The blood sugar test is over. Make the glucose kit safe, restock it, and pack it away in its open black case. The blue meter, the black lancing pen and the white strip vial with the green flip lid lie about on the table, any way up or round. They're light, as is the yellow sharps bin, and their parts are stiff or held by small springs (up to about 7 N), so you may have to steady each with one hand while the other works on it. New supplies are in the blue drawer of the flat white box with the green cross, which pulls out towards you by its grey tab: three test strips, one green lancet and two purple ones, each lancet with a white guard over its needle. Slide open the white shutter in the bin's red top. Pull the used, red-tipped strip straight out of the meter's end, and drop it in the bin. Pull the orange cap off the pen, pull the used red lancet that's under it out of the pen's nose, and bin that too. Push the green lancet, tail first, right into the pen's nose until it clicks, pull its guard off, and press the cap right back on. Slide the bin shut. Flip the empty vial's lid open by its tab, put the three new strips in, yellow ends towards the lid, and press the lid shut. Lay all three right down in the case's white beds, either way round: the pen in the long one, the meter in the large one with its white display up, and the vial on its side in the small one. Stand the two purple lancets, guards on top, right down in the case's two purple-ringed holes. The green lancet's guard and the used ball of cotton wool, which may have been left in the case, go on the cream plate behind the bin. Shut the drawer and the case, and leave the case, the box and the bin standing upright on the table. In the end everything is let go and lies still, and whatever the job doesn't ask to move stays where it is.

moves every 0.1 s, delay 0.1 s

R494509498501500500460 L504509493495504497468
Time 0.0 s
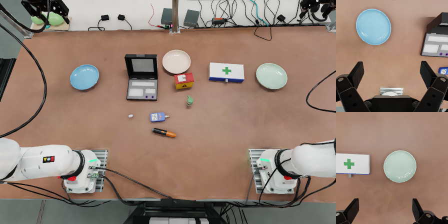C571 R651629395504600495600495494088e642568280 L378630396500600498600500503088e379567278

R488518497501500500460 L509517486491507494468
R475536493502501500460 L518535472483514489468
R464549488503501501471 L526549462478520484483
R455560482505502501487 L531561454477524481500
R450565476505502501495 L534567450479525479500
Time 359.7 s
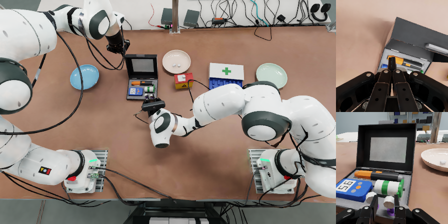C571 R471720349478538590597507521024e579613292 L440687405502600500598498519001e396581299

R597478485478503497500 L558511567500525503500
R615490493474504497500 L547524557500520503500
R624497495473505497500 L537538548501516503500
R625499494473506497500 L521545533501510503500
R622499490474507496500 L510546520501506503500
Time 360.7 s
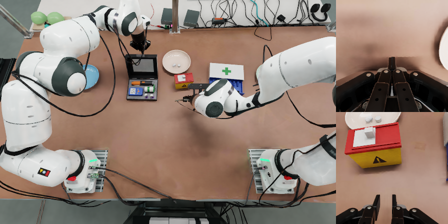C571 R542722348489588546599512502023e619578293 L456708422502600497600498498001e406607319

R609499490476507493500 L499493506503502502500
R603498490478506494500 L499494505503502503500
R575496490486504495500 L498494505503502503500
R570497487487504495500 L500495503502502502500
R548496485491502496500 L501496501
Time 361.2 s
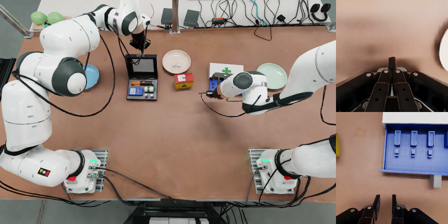C571 R572724348495598522599507491023e632573289 L456707424500600499600500496001e406607319

R548497485490502495500 L500498500
R553497487490502495500
R550498488491502494500
R545497489493501494500
R532497489496501495500
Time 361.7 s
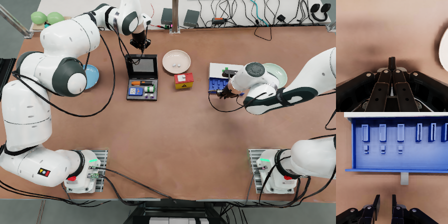C571 R584724347497599511599504488023e636571287 L456707424500600500600500495001e406607319

R521497488498500495500
R515496488499500496500
R513496488499499496500
R513495489499499496500
R514495490500499496500
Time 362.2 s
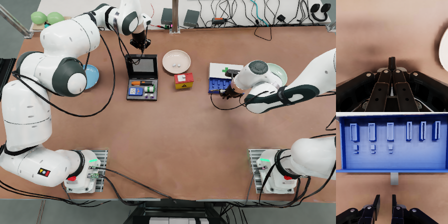C571 R586724346497600508599504487023e637570285 L456707424500600500600500495001e406607319

R513495493500499496500
R510495496501500497500
R506496499
R501498501
hold
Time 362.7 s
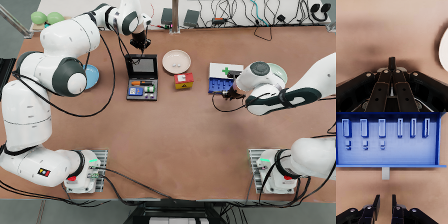C571 R590723344502600509599500488023e636569281 L456707424500600500600500495001e406607319

R497502501
R497502501
R497502501
R497502501
R497502501
R497502501
R497502501
R497502501
R497502501
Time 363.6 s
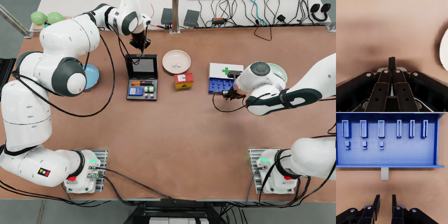C571 R590723344502600509599500488023e636568281 L456707423499600500600500496001e406607319

R497502501
R497502501
R498502501
hold
hold
hold
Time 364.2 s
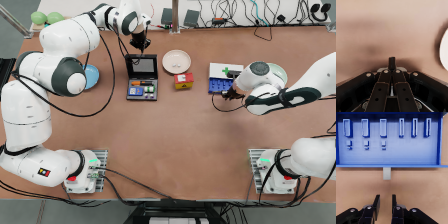C571 R589723344500600508599501488023e636569282 L456707423499600500600500496001e406607319

R502499501
R502499501
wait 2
R501509502501499500476 L501497490
R501518504501499500476 L500494479
R501525514500500500478 L500490467
